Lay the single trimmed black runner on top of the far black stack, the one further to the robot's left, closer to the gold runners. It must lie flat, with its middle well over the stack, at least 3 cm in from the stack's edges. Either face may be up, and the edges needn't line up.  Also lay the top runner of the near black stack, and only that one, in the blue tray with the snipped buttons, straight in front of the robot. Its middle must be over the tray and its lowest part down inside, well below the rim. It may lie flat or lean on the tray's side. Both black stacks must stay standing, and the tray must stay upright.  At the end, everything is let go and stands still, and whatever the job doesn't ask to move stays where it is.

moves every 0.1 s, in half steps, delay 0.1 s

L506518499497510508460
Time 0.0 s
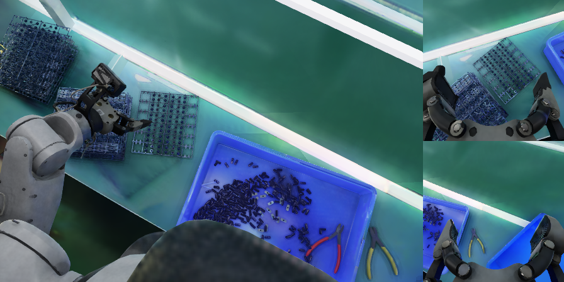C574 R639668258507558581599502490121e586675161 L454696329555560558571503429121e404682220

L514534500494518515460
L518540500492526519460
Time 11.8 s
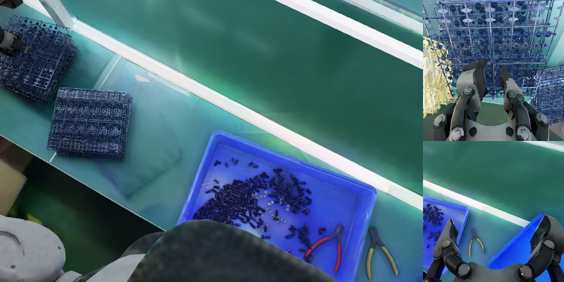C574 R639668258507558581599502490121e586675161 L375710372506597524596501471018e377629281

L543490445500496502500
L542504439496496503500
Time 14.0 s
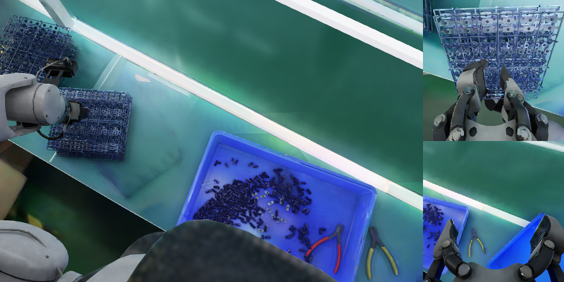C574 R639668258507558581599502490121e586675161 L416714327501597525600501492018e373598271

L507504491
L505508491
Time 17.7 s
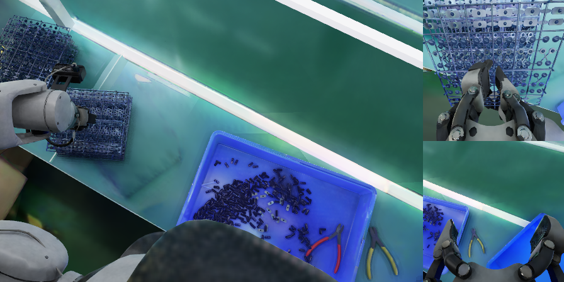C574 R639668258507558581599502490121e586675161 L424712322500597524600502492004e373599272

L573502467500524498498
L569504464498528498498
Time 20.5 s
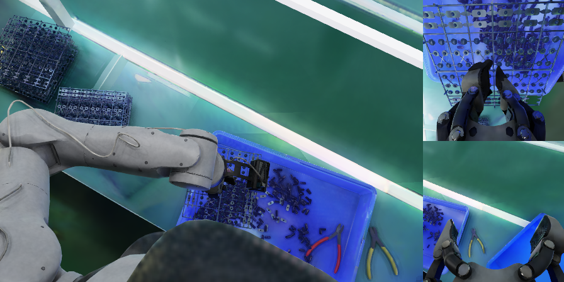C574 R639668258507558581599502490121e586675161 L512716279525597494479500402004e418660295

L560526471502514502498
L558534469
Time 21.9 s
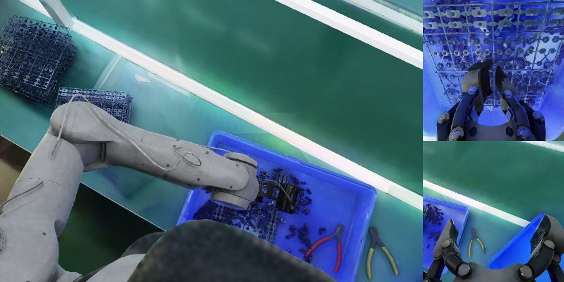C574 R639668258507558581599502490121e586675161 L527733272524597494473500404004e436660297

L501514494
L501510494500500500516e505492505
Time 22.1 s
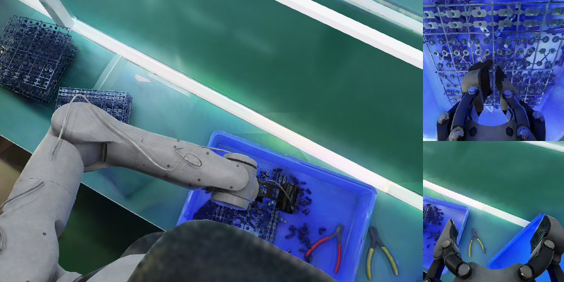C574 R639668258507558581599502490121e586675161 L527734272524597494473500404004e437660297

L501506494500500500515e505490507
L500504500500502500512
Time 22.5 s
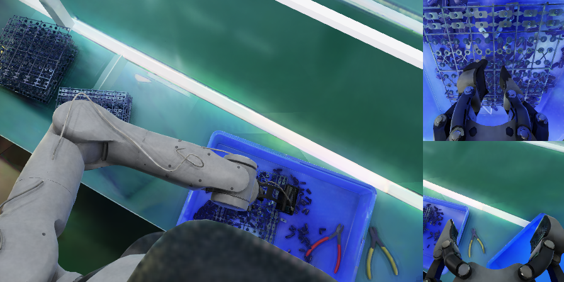C574 R639668258507558581599502490121e586675161 L527735272524597493473500404018e437659298

hold
L500482498500500500506
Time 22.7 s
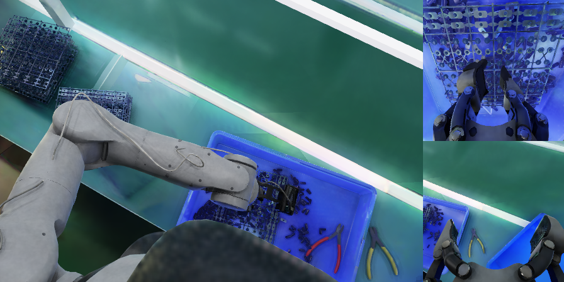C574 R639668258507558581599502490121e586675161 L527735272524597493473500404018e437659298

L500460498500500500506
L502426500500500498540
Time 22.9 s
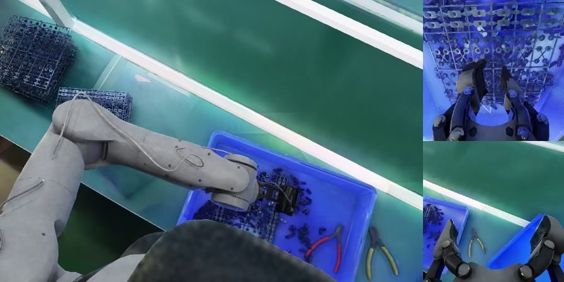C574 R639668258507558581599502490121e586675161 L527732271523597493473500404022e437658298

L501404504500500498538
L505396505500500498535
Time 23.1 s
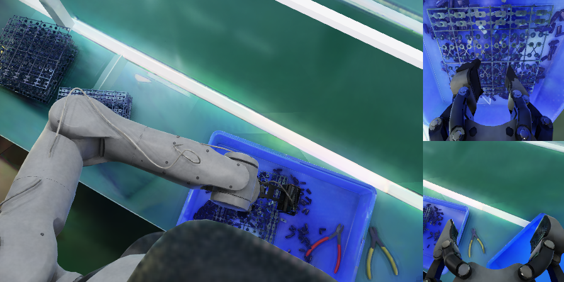C574 R639668258507558581599502490121e586675161 L526723271523597493473499404053e437655300

L505400505502500498517
L505442505502500498507e506460519
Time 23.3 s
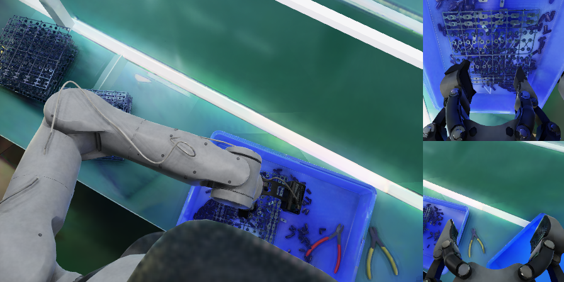C574 R639668258507558581599502490121e586675161 L527713271523597493473499404069e438651302

L504480502e502474512
L498500504
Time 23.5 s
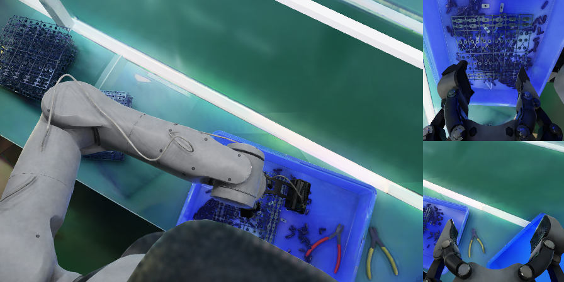C574 R639668258507558581599502490121e586675161 L527710272524597493473500404069e438649303

hold
hold
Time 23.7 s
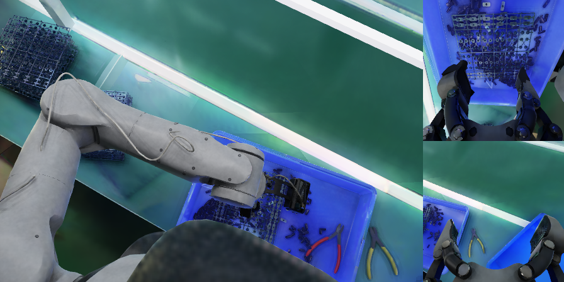C574 R639668258507558581599502490121e586675161 L527710272524597494473500404069e438648303

hold
hold
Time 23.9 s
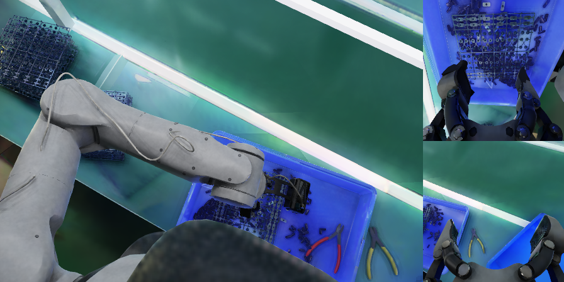C574 R639668258507558581599502490121e586675161 L527710272524597494473500404069e438648303

hold
hold
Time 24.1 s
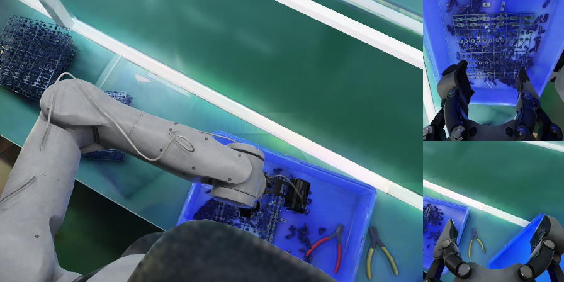C574 R639668258507558581599502490121e586675161 L527710272524597494473500404069e438648303

hold
hold
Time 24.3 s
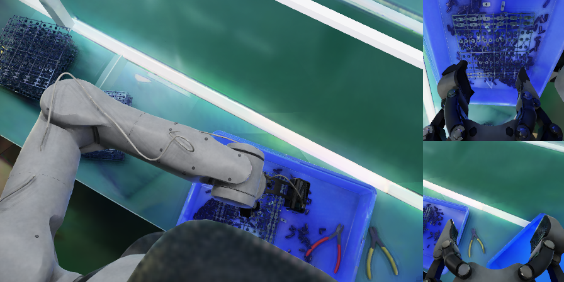C574 R639668258507558581599502490121e586675161 L527710272524597494473500404069e438648303

hold
hold
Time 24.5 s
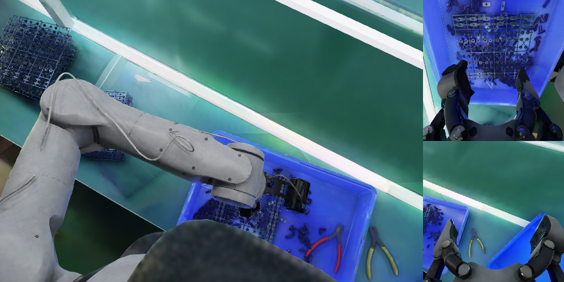C574 R639668258507558581599502490121e586675161 L527710272524597494473500404069e438648303

hold
hold
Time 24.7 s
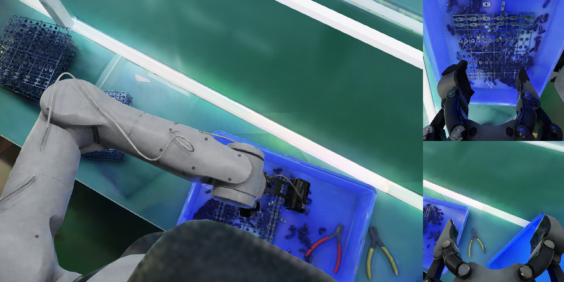C574 R639668258507558581599502490121e586675161 L527710272524597494473500404069e438648303

done
